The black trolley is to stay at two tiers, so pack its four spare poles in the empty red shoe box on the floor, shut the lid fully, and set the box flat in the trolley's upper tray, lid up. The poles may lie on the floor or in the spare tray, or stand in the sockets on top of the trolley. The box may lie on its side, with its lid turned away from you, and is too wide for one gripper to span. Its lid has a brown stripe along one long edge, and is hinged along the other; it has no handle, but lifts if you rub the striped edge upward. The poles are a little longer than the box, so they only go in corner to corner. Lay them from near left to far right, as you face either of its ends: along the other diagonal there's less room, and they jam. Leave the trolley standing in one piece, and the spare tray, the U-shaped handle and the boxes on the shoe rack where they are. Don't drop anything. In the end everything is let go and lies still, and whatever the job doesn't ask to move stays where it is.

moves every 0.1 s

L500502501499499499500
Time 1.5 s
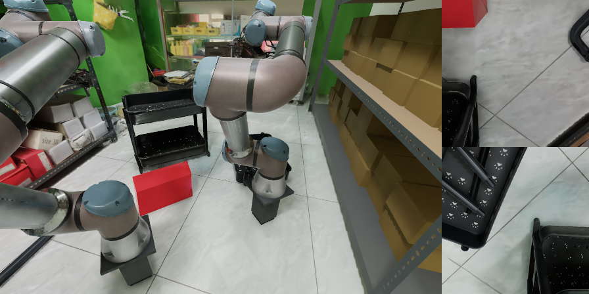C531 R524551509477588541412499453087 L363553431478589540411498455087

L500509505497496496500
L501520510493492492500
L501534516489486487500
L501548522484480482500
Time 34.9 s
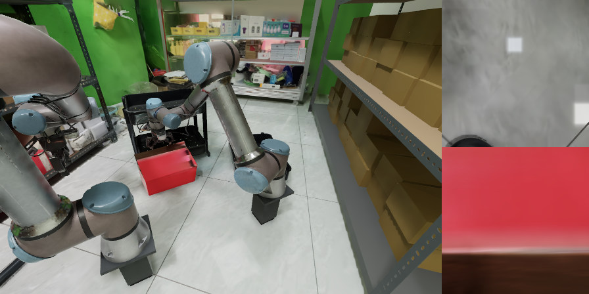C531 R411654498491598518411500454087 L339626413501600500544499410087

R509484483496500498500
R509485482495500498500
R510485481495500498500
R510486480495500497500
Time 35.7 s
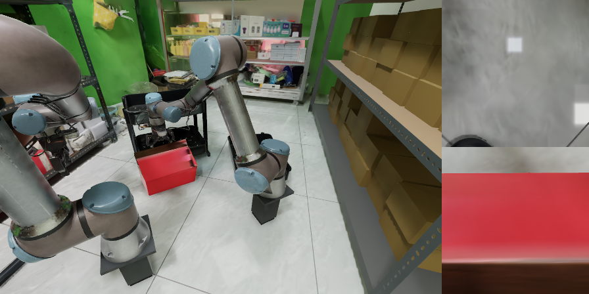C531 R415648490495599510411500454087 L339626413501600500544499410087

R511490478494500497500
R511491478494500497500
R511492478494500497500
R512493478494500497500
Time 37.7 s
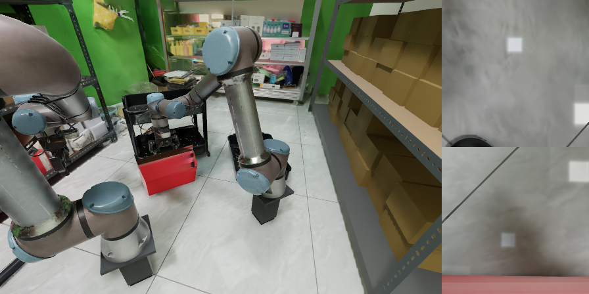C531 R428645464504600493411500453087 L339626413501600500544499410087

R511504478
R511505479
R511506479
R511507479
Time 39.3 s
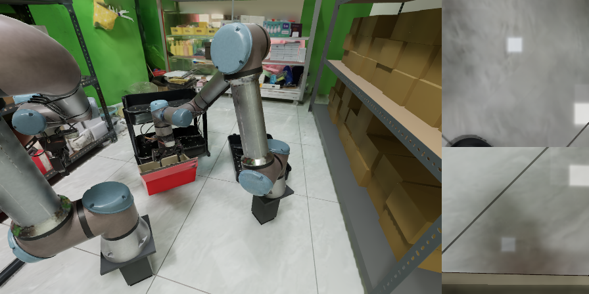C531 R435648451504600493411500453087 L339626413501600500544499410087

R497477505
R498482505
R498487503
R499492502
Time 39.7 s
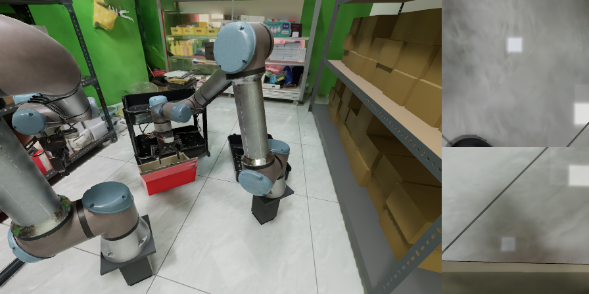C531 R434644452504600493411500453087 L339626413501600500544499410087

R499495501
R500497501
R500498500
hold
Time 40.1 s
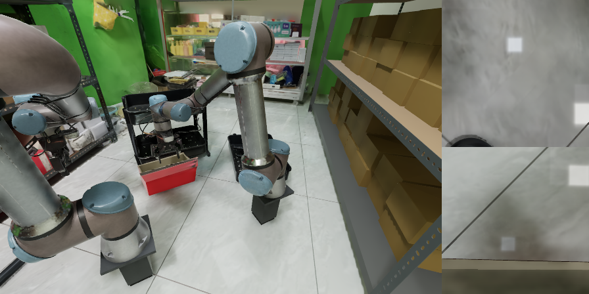C531 R434643452504600493411500453087 L339626413501600500544499410087

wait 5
R502502506500503499500
R506506523500510499500
R514512548501521499500
R525520577502534499500
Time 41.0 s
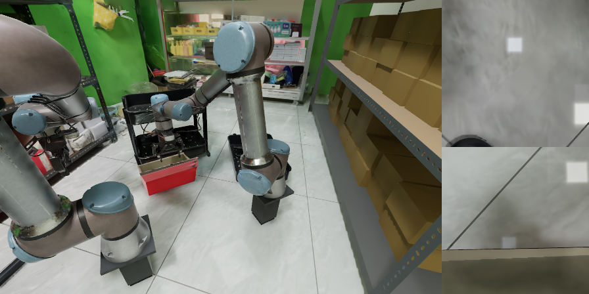C531 R435643457503600493408500460087 L339626413501600500544499410087

R540527604503547499500
R560534625503559498500
R552528602502549499500
R569532610502556498500
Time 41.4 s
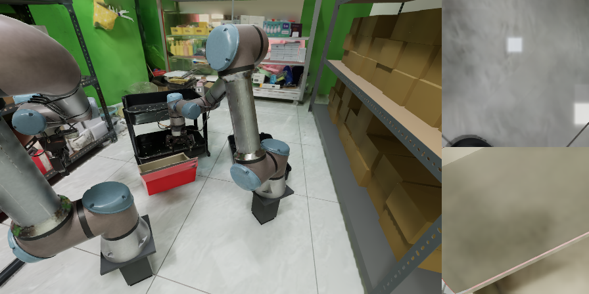C531 R446650483501600494400501501087 L339626413501600500544499410087

R586534614502561498500
R572528591502550499500
R590532596502556498500
R605533594502560498500
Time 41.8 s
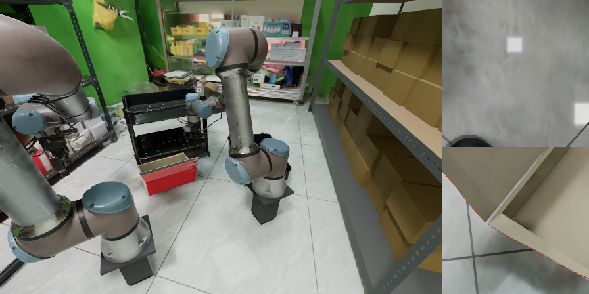C531 R465657508500600496411502545087 L339626413501600500544499410087

R587527573501548499500
R599529572501552499500
R603529564501552499500
R607529558501552499500
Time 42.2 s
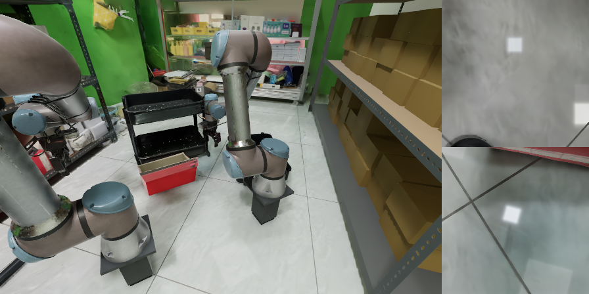C531 R485663524499600497434502575087 L339626413501600500544499410087

R600526548501548499500
R580521535501538499500
R554514521500525499500
R532509511500515499500
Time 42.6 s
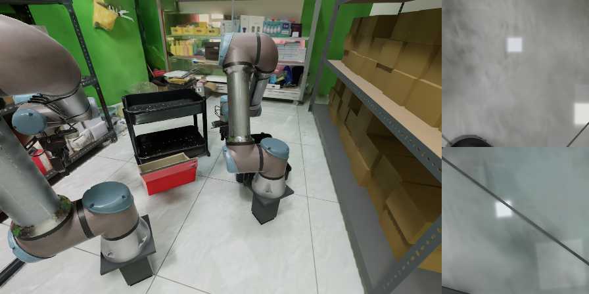C531 R508668536499600498468501595087 L339626413501600500544499410087

R517505505500508499500
R508503502500504500500
R504502500
R502502500
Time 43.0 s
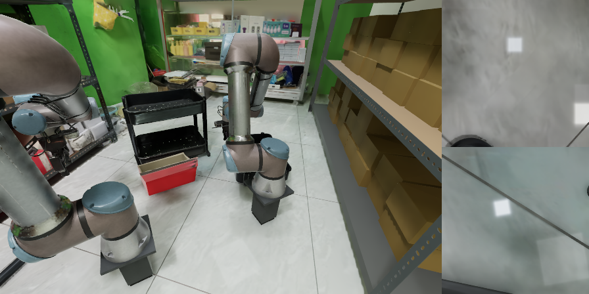C531 R511669537499600499472501596087 L339626413501600500544499410087

R501502499
hold
hold
hold
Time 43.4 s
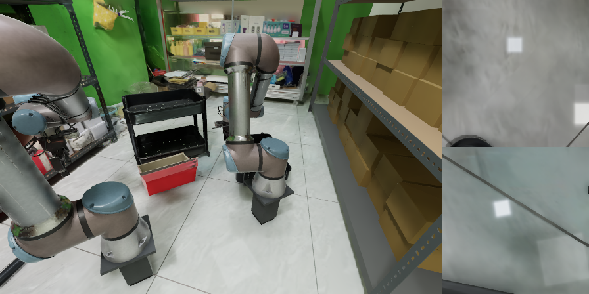C531 R512670537499600498473501596087 L339626413501600500544499410087

R511503508500504499500
R541510528500516499500
R582520550501530499500
R621529566501543498500
R606525555501538499500
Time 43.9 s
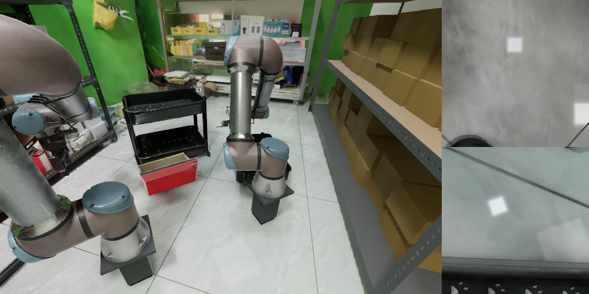C531 R527674546500600499493501600087 L339626413501600500544499410087

R616527550501539499500
R599523536501533499500
R573517525501524499500
R548511515501515499500
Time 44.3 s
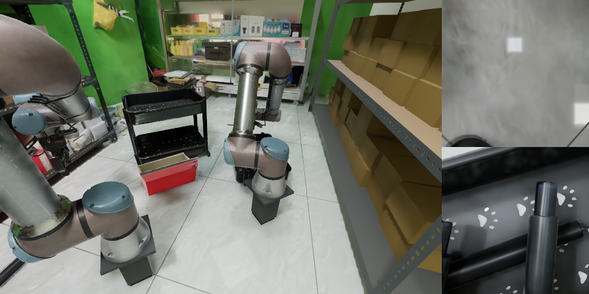C531 R549679555500600499519501598087 L339626413501600500544499410087

R527506509501508499500
R513502505501504499500
R506500503
R503499502
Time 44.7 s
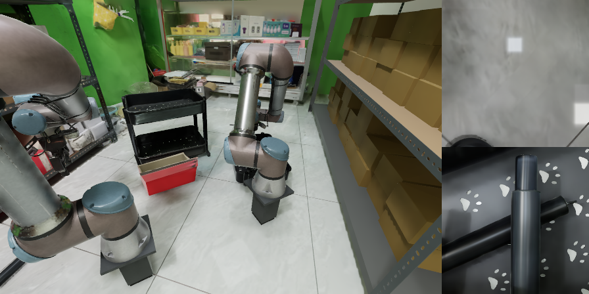C531 R555681557501600500526500597087 L339626413501600500544499410087

R502499501
hold
hold
hold
hold
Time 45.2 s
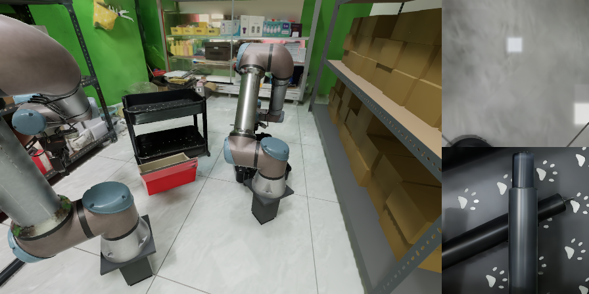C531 R556681558501600500527500596087 L339626413501600500544499410087

R501505499500500501487
R504509498500500501487
R506514497500500500474
R508518496499500500474
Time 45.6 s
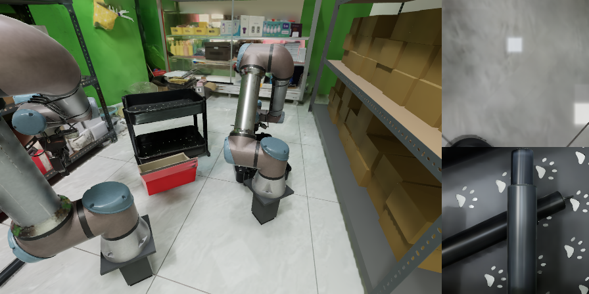C531 R557682558501600500527499596075 L339626413501600500544499410087

R508520496499500500474
R508521496499500500477
R506522496500500500486
R505523497500500500489
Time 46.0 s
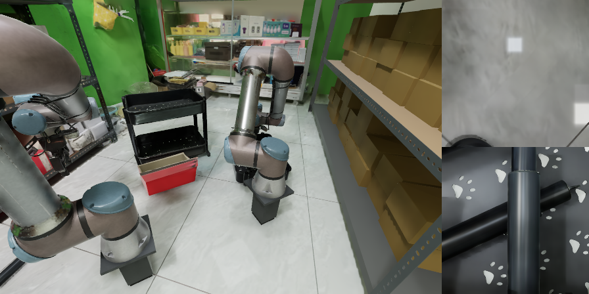C531 R559687557501600500527500596052 L339626413501600500544499410087

R503523498
R501524498
R500520498
R500517499
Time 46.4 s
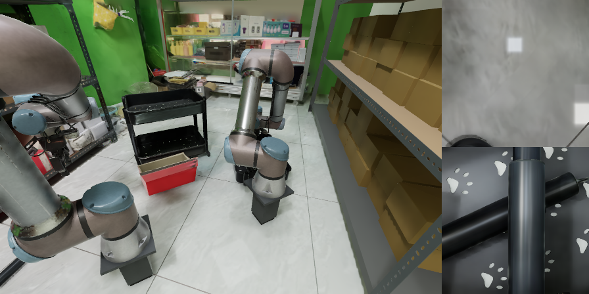C531 R559691556501600500527500596050 L339626413501600500544499410087

R500511499
R500508500
R500504500500500500460
R500502500500500500460
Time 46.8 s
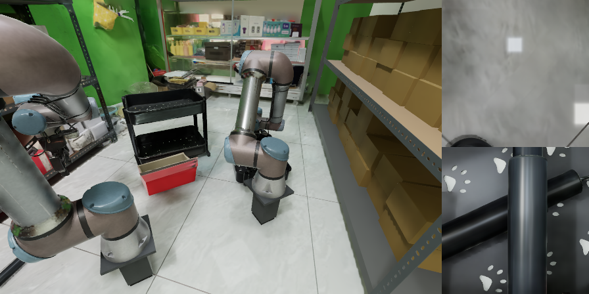C531 R559694556501600500527500596050 L339626413501600500544499410087

R500501500500500500460
hold
R500499499500500500462
R500497499500500500473
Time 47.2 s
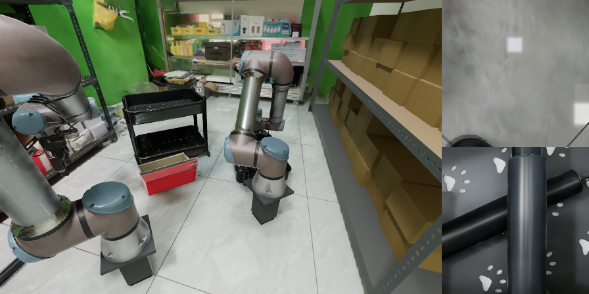C531 R559694557501600500527500596027 L339626413501600500544499410087

R500495499499500500473
R500494499499500500473
R500492499
R500491500
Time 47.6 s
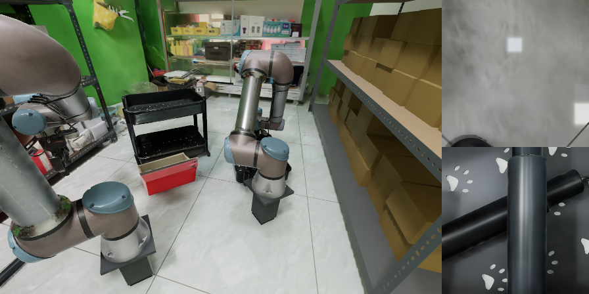C531 R559693556501600499527500596027 L339626413501600500544499410087

R500487501
R500484501
R500480501
R500478501
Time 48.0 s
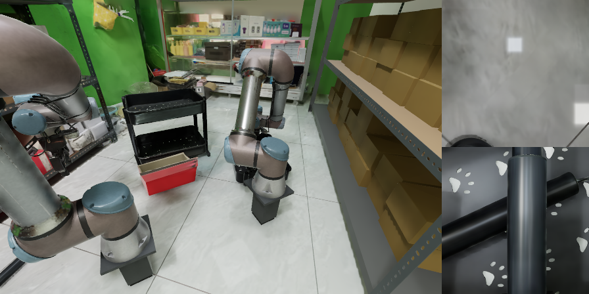C531 R559691556501600499527500596027 L339626413501600500544499410087

R500477500
R500477500
R500477499
R500477499
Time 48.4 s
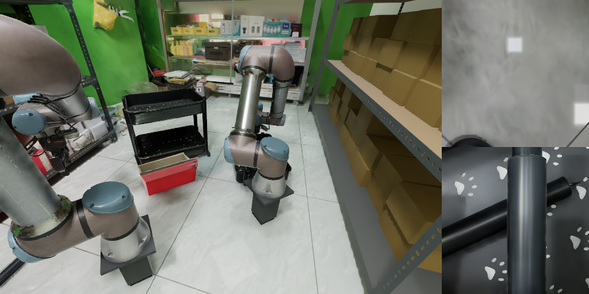C531 R559685556501600499527500596027 L339626413501600500544499410087

R499477499
R499476499
R500476500
R500476500
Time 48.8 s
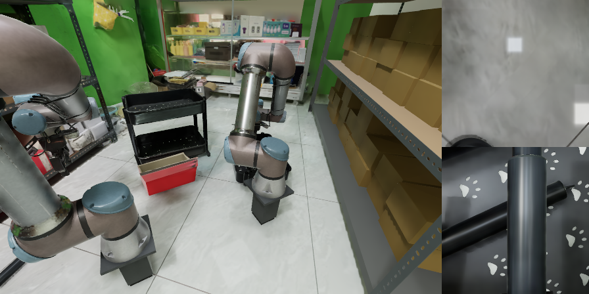C531 R559680556501600499527500596027 L339626413501600500544499410087

R500482500
R500487500
R500492500
R500495500
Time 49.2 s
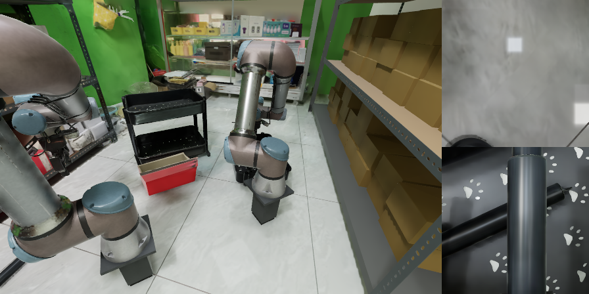C531 R559676556501600499527501596027 L339626413501600500544499410087

R500497500
hold
hold
hold
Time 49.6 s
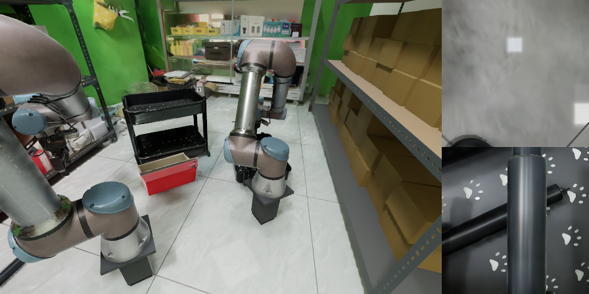C531 R559675556501600499527500596027 L339626413501600500544499410087

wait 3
R488499498500499500490
R458492492500496500490
R416483481500491500490
R373473465501486500490
R389476467500488500490
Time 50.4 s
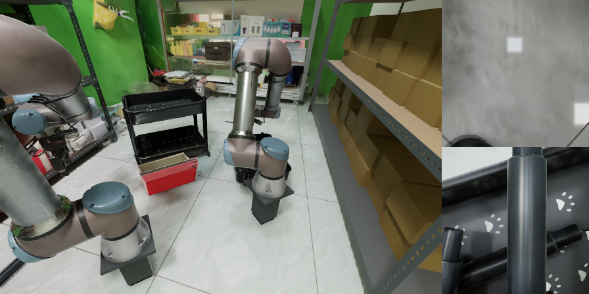C531 R547673554501600499522500598027 L339626413501600500544499410087

R369471449500485500490
R403478458500489500490
R388475441500486500490
R384473427500485500490
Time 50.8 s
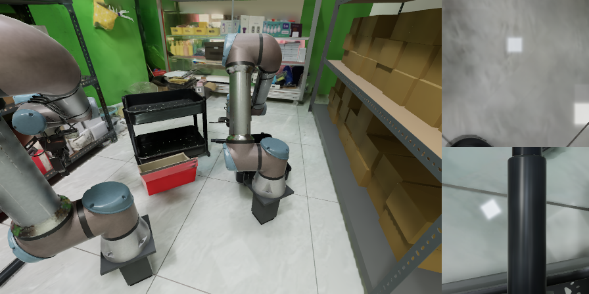C531 R515667542501600500510500600027 L339626413501600500544499410087

R407479438500487500490
R413479434500488500490
R434484445500490500490
R455489460500493500490
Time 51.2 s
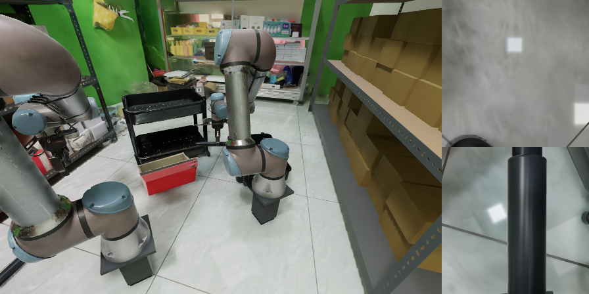C531 R494662527501600500499500600027 L339626413501600500544499410087

R472493474500496500490
R485496486
R493497493
R497498496
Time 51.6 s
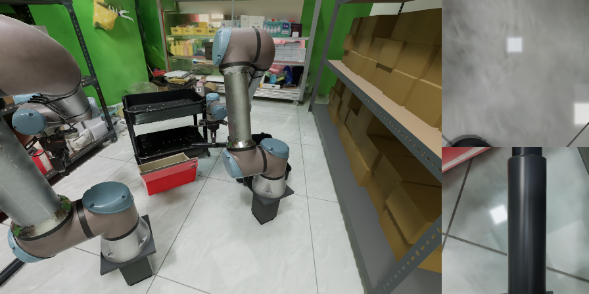C531 R489661522501600500497500600027 L339626413501600500544499410087

R498498498
hold
hold
hold
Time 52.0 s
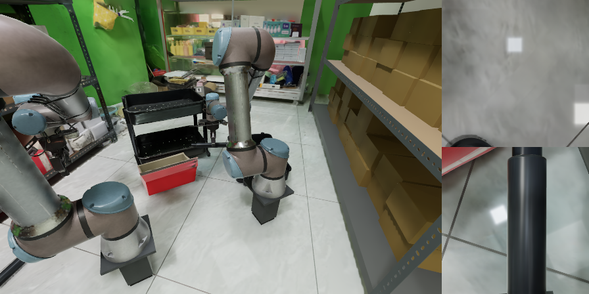C531 R488660521501600500497500600027 L339626413501600500544499410087

hold
R493500500
R470501496
R438501489
R401503476
R369504459
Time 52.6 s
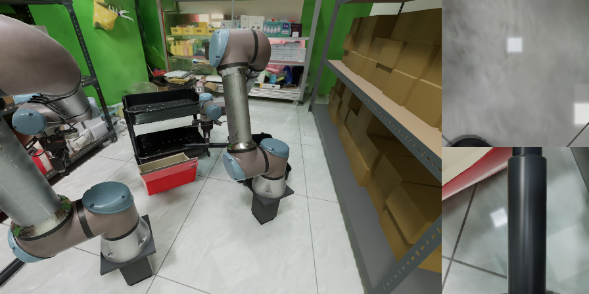C531 R475660519501600500497500600027 L339626413501600500544499410087

R390504462
R376505445
R410505456
R398506440
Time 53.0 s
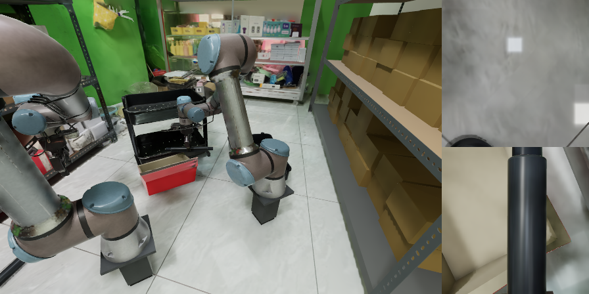C531 R450661510501600500497500600027 L339626413501600500544499410087

R394506428
R415505439
R419505436
R438505447
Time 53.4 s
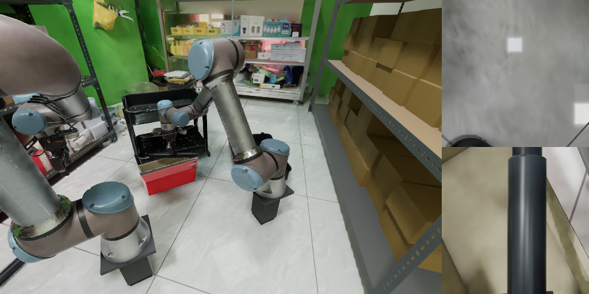C531 R426662493501600500497500600027 L339626413501600500544499410087

R457504461
R473504475
R486503486
R493502493
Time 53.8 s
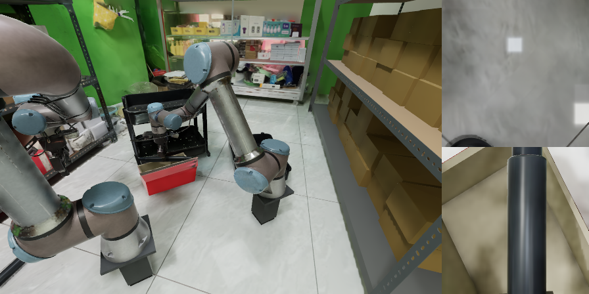C531 R417662486501600500497500600027 L339626413501600500544499410087

R497502497
R498502499
hold
hold
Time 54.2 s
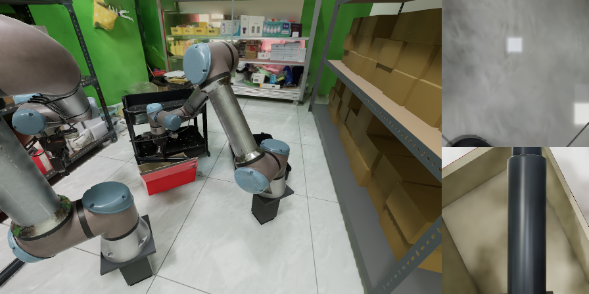C531 R417663485501600500497500600027 L339626413501600500544499410087

hold
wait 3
R501505500
R501510500
R500516500
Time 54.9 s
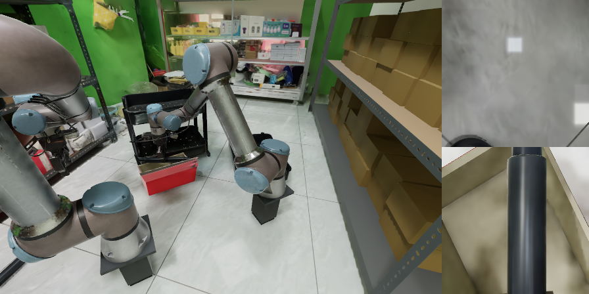C531 R417664485501600500497500600027 L339626413501600500544499410087

R501520499
R500522499
R500523499
R500523499
